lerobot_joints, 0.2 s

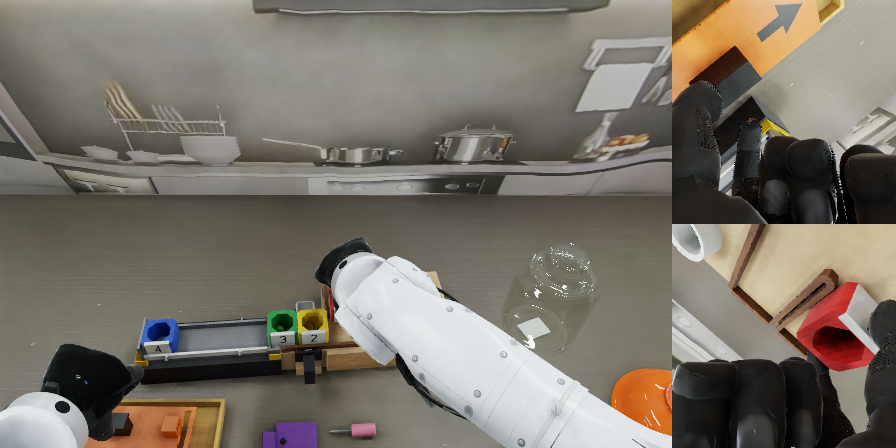R joints -53 -74 33 -76 -80 8 37, 552 -26 81, 0 0 -100, -99 -14 0, 40, tips -26 -124 179, -27 -183 179, -13 -137 112, 2 -131 102, 13 -132 90. L joints 92 -22 -47 -123 74 36 -33, 364 269 88, 6 -1 -100, 100 6 6, 32, tips -2 130 184, -4 177 182, 2 139 117, 13 138 107, 27 128 86. Camera 73 -8 682, 73 0 -68, 1 -100 1
{"right_j1.pos": -52.6, "right_j2.pos": -73.9, "right_j3.pos": 32.8, "right_j4.pos": -75.7, "right_j5.pos": -80.4, "right_j6.pos": 8.2, "right_j7.pos": 36.6, "right_grip.pos": 43, "right_thumb_x.pos": -26.1, "right_thumb_y.pos": -124.3, "right_thumb_z.pos": 178.5, "right_index_x.pos": -26.8, "right_index_y.pos": -183.2, "right_index_z.pos": 178.6, "right_middle_x.pos": -13.0, "right_middle_y.pos": -136.6, "right_middle_z.pos": 112.2, "right_ring_x.pos": 1.5, "right_ring_y.pos": -130.9, "right_ring_z.pos": 102.4, "right_little_x.pos": 12.8, "right_little_y.pos": -132.0, "right_little_z.pos": 90.2, "left_j1.pos": 92.3, "left_j2.pos": -21.9, "left_j3.pos": -46.5, "left_j4.pos": -123.5, "left_j5.pos": 73.8, "left_j6.pos": 36.5, "left_j7.pos": -32.6, "left_grip.pos": 34, "left_thumb_x.pos": -2.1, "left_thumb_y.pos": 130.2, "left_thumb_z.pos": 183.5, "left_index_x.pos": -3.7, "left_index_y.pos": 176.7, "left_index_z.pos": 181.9, "left_middle_x.pos": 2.1, "left_middle_y.pos": 139.2, "left_middle_z.pos": 117.0, "left_ring_x.pos": 13.1, "left_ring_y.pos": 138.1, "left_ring_z.pos": 106.6, "left_little_x.pos": 26.7, "left_little_y.pos": 128.3, "left_little_z.pos": 86.4}

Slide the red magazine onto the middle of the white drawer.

{"right_j1.pos": -56.2, "right_j2.pos": -70.4, "right_j3.pos": 32.1, "right_j4.pos": -83.5, "right_j5.pos": -81.5, "right_j6.pos": 10.5, "right_j7.pos": 39.5, "right_grip.pos": 0, "right_thumb_x.pos": -26.2, "right_thumb_y.pos": -124.4, "right_thumb_z.pos": 178.5, "right_index_x.pos": -26.8, "right_index_y.pos": -183.2, "right_index_z.pos": 178.6, "right_middle_x.pos": -13.0, "right_middle_y.pos": -136.6, "right_middle_z.pos": 112.2, "right_ring_x.pos": 1.5, "right_ring_y.pos": -130.9, "right_ring_z.pos": 102.4, "right_little_x.pos": 12.8, "right_little_y.pos": -132.0, "right_little_z.pos": 90.2, "left_j1.pos": 92.3, "left_j2.pos": -21.9, "left_j3.pos": -46.5, "left_j4.pos": -123.5, "left_j5.pos": 73.8, "left_j6.pos": 36.5, "left_j7.pos": -32.6, "left_grip.pos": 36, "left_thumb_x.pos": -1.9, "left_thumb_y.pos": 130.2, "left_thumb_z.pos": 183.5, "left_index_x.pos": -3.3, "left_index_y.pos": 176.0, "left_index_z.pos": 181.7, "left_middle_x.pos": 2.1, "left_middle_y.pos": 139.2, "left_middle_z.pos": 117.0, "left_ring_x.pos": 13.1, "left_ring_y.pos": 138.1, "left_ring_z.pos": 106.7, "left_little_x.pos": 26.7, "left_little_y.pos": 128.3, "left_little_z.pos": 86.4}
